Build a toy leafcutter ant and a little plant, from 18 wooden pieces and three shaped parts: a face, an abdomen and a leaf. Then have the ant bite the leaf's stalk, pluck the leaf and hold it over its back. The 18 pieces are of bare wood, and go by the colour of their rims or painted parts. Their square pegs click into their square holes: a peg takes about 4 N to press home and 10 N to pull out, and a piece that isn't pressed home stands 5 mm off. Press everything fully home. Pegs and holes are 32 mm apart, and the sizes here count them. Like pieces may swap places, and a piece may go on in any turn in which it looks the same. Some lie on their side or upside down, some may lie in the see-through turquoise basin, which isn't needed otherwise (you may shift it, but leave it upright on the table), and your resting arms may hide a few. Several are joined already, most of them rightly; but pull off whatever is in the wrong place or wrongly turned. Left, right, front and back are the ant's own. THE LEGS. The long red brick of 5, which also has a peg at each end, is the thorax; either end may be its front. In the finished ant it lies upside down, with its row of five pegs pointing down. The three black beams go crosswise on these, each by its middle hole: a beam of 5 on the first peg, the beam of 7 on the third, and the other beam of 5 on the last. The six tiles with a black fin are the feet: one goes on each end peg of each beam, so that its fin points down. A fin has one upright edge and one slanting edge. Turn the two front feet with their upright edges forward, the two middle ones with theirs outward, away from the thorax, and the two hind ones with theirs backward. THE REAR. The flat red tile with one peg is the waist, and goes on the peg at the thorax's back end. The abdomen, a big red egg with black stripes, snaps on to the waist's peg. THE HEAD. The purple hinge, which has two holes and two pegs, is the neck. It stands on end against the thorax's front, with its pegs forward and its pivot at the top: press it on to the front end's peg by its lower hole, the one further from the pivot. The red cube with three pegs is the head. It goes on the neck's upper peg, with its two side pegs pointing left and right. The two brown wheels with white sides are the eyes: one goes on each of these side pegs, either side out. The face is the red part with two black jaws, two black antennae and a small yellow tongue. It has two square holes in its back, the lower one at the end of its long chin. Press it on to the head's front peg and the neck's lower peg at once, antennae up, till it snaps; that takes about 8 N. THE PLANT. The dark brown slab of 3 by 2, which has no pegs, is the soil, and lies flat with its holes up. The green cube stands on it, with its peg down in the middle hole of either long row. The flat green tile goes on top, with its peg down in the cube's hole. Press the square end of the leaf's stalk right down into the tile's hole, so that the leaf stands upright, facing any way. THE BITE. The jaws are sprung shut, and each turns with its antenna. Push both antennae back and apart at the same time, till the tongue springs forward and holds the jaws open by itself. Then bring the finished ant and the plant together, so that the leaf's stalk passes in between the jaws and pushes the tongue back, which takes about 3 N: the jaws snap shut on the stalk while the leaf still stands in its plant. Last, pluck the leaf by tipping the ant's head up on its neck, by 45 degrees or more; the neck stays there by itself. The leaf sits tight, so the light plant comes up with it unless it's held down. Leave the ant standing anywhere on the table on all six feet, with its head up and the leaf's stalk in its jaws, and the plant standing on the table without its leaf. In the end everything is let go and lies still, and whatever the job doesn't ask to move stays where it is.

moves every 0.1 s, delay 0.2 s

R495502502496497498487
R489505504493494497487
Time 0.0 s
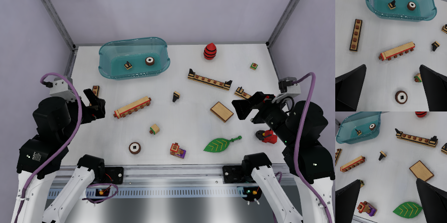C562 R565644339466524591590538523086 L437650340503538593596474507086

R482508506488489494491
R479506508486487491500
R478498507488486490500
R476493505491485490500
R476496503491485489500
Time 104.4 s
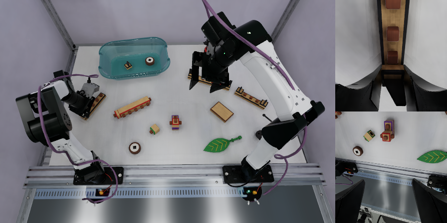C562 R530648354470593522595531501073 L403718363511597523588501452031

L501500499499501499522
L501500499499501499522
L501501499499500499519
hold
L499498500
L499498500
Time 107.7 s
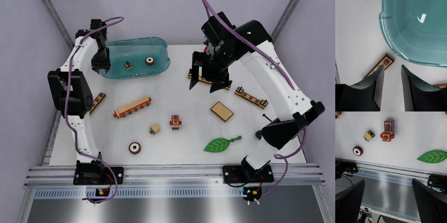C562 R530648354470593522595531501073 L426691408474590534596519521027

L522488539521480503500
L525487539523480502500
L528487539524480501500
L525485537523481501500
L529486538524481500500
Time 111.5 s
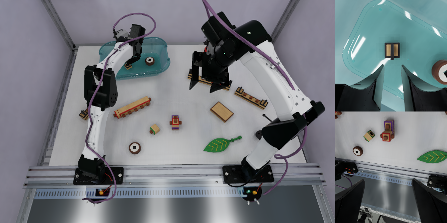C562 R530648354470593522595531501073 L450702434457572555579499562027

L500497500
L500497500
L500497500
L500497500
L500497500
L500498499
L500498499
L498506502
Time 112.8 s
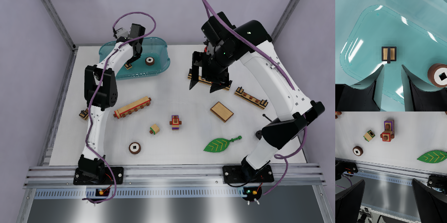C562 R530648354470593522595531501073 L450702437457569558578496562027

L491522501496500501500
L490519502497500501500
L490517503
L491516503
L492516502497501501500
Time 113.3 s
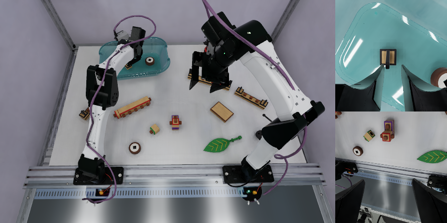C562 R530648354470593522595531501073 L449707438456570557578497563027

L493514500497502501500
L494512500497502501500
L494510499497502501500
L494510498496502501500
L494511497496502501500
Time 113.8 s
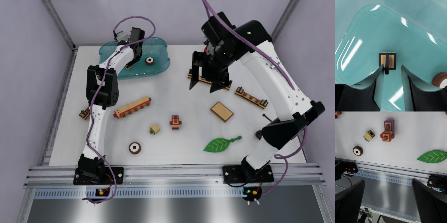C562 R530648354470593522595531501073 L449708439456569557577496563027

L494511497496501501500
L494511497496501501500
L494511497496501501500
L494511497496501501500
L494511497496501501500
L494510497496501501500
L496507497497502501500
L499504497
L502502497
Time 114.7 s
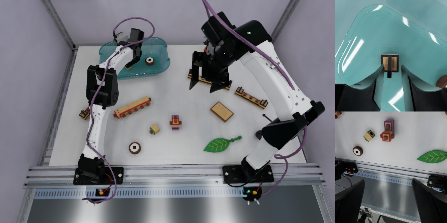C562 R530648354470593522595531501073 L447710439455570556577499563027

L503502497
L502501498
L502501498
L503502498
L503501498
L503501498
L503501498
L503501498
L503501498
L503501498
L503501498
L502501498499501499474
L502501498499501499474
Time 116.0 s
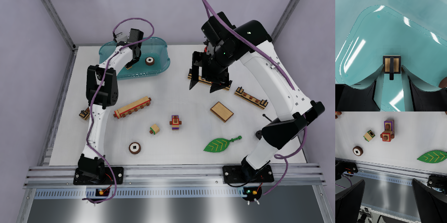C562 R530648354470593522595531501073 L447711439456570556578500563022

L502499499500500499483
hold
L501499499500500500495
L501499499500500500495
L501485499501500499495
L501472500
L501459500503500499495
L502447501504500498495
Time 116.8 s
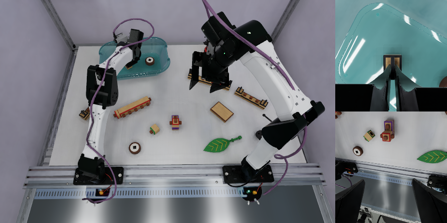C562 R530648354470593522595531501073 L447711438456571555578500562006

L501430501506499498495
L500415499507499498495
L500425499507499499495
L495428488508496500495
L490431477508493501495
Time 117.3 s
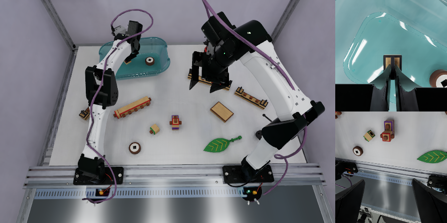C562 R530648354470593522595531501073 L447694440457569558578497562006

L484435466508489503495
L478437460509486505495
L478448460508485505495
L478464459506485507495
L478478458503484508495
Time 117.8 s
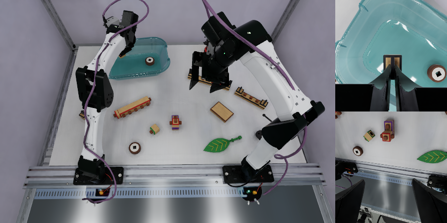C562 R530648354470593522595531501073 L442680430450566556573498568006

L477486456501484509495
L476486456502485510495
L474484454502485511495
L475482455503486511495
L475485457504486511495
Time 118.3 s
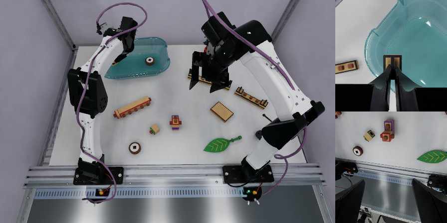C562 R530648354470593522595531501073 L435682415437563545563509577006

L475491457504487512495
L476496458504488513495
L479504465505491512495
L483510472506492510495
L485514479508494508495
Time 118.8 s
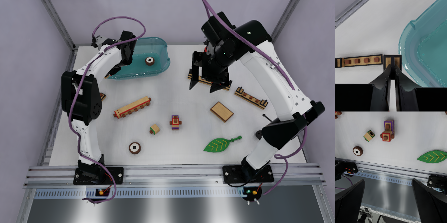C562 R530648354470593522595531501073 L428686399425557534552519583006

L490506489510495506495
L492504495510496505495
L493499501511497504495
L493500501510498504495
L494496501508498504495
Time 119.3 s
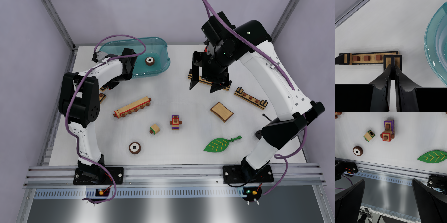C562 R530648354470593522595531501073 L424698391421553530548523585006

L494493502508498504495
L494491503507498504495
L493494500506498504495
L493495499505498504495
L493495499504498504495
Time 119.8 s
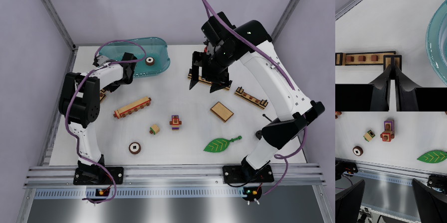C562 R530648354470593522595531501073 L424701391421553532548521585006

L492495499504498505495
L492496499504498505495
L492496498503498505495
L492494499503498505495
L492491500503498505495
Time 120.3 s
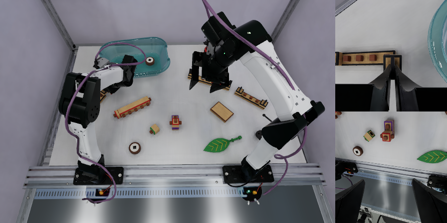C562 R530648354470593522595531501073 L424704391421552533548519586006

L492491499502498505495
L492491498501498505495
L492491497501498505495
L492491497501498505495
L492491498501498505495
L492491497501498505495
L492491498501498505495
L492491498501498505495
L492491498501498505495
L492491498501498505495
L492491498501498505495
L493492498501498504495
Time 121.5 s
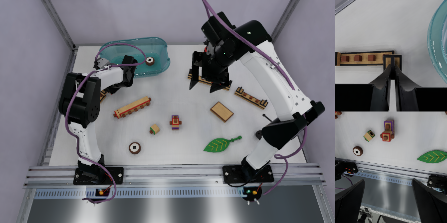C562 R530648354470593522595531501073 L424704392421552533548518586006

L495493498501499503495
L497495498
L498496498
L499497498
L499497498
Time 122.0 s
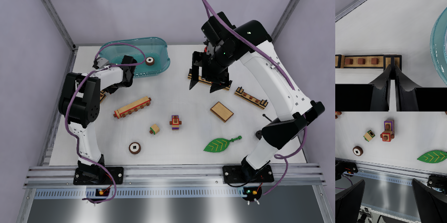C562 R530648354470593522595531501073 L422702391419549532546519587006

L499496499
L499496499
L499496499
L499496499
L500496499
L500496499
L500496500
L500496500
L499500499500499500495
L498503499499499501495
L498505498498498501495
L498506498498498501495
L498509498497498501495
L498511499497498501495
L499512500497498501495
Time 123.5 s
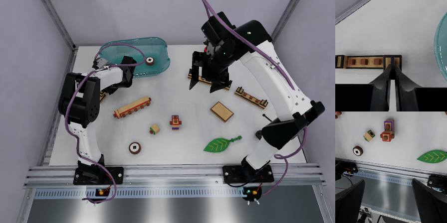C562 R530648354470593522595531501073 L421703390418548531545522586006

L499510501498498500495
L500507502
L501504503
L501504503
L502504503
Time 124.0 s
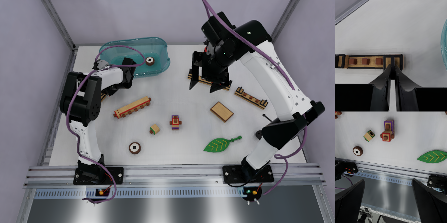C562 R530648354470593522595531501073 L420705389417548529544525586006

L502504504
L502504503
L502504503
L502504503
L502504503
L502504503
L502503504
L502501504
L502500503
L501499502
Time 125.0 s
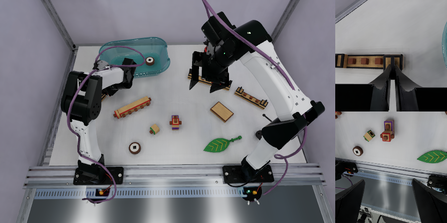C562 R530648354470593522595531501073 L420706390417548528543525587006

L501499502
L501499502
L501499502
L501499502
L501499502
L501499502
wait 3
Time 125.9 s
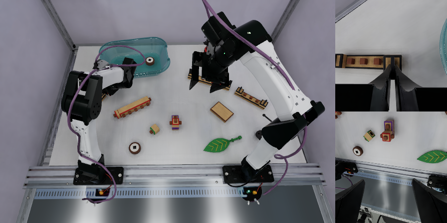C562 R530648354470593522595531501073 L421705390417548528543524587006

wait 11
L500501499
L499502499
L499502499
L498502499500499500495
L498502499
L497502498
L497501498
L497501498499499500495
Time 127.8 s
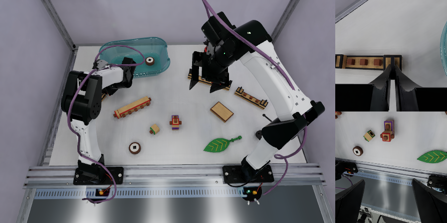C562 R530648354470593522595531501073 L420706390417548527543524587006

L497502498
L497503498
L498504499
L499505499
L500505499
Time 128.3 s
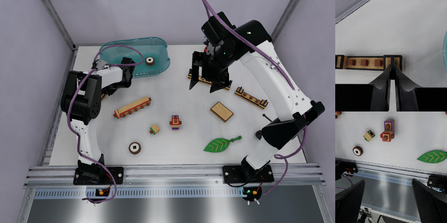C562 R530648354470593522595531501073 L419706390417548526542524588006

L500504499
L500503499
L500503499
L500503499
L500503499
L500503499
L500502499
L500503499
L500502499
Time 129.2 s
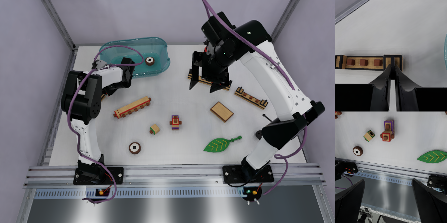C562 R530648354470593522595531501073 L419706390417548526542524588006

L500502498
L499502498
L499502498
L500503498
L500502498
L500502498
L500502498
L500502498
L500502498
L500503498
L500502498
L500502498
L500502498
L500502498
L500502498
L498502498500500496495
L496502498502500492495
L495503497503501488495
L494505496504500483495
L495507496503501481495
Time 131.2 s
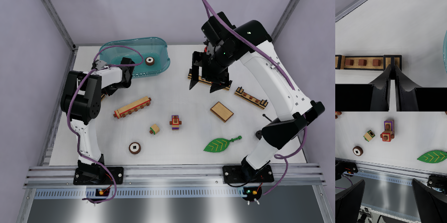C562 R530648354470593522595531501073 L419706390418550528543521588006

L498509495501501480495
L502510495501503479495
L502512494500503479495
L504516491498503480495
L506519488496503482495
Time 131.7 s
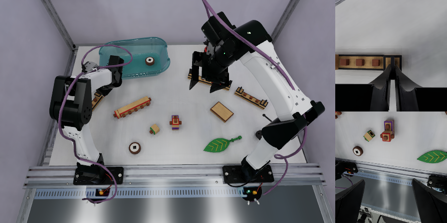C562 R530648354470593522595531501073 L416707389429564530544507589006

L508522484493503486495
L510523481491504489495
L510526478488504491495
L511528477487505492495
L512530475486505492495
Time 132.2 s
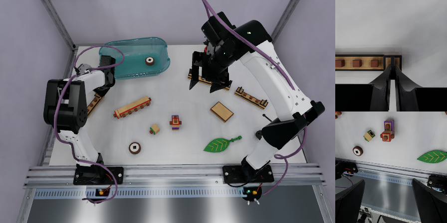C562 R530648354470593522595531501073 L415709389436570532544500590006

L513532473484505492495
L513534471483505491495
L514536469482505491495
L515538468482505491495
L515538468482505491495
L515538468482505491495
L515538468482505491495
L515538468482505491495
L515538468482505491495
L515538468482505491495
L515538468482505491495
L515538468482505491495
L515538468482505491495
L515538468482505491495
L515538468482505491495
L511529476486504493495
L507519484491503496495
L504510492495501498495
L500501500500500500495
L500502498499500500521
L501503498499501499521
L501503498499501499519
L501503498
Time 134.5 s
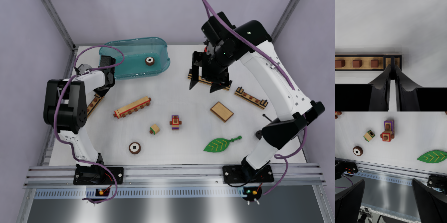C562 R530648354470593522595531501073 L415709389436570532544500590025

L501502498
L501502499
L501502498
L501502498
L501502498
L501502498
L501502498
L501502499
L501502499
L501502499
L501502499
L509480497501500500500
L517457495504500499500
L526446489501503498508
L533436487500506497508
L530447492499511495515
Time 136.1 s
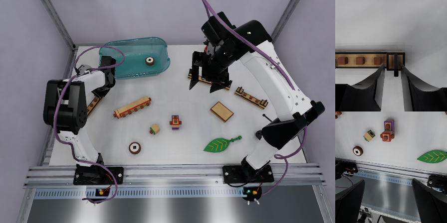C562 R530648354470593522595531501073 L417706385437572530546503589027

L524468489494515493510
L518488487490519493514
L517497489488522493508
L517499490489525493511
L516500489490526493507
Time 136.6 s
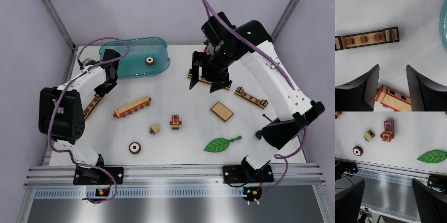C562 R530648354470593522595531501073 L427697382449579534561505579048

L515498491492527493511
L516495495494527493507
L517492498497528492507
L518492499498528492500
L517491500499528492500
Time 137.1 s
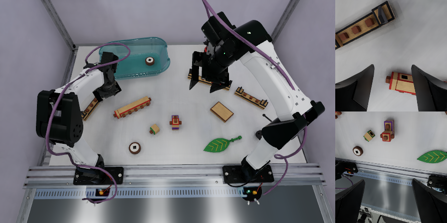C562 R530648354470593522595531501073 L433701376468589533584510554061

L518490501500529493500
L518490502502529493500
L518490501503529493500
L517489502504529493500
L517487503505530493500
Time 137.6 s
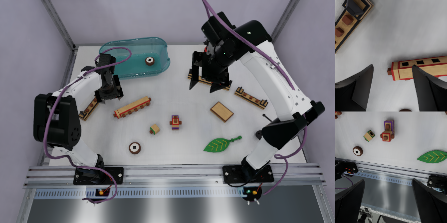C562 R530648354470593522595531501073 L438703373487593534597504524062

L517487504507530493500
L518487504507530492500
L519486504509530492500
L519485505509530492500
L520485505511530492500
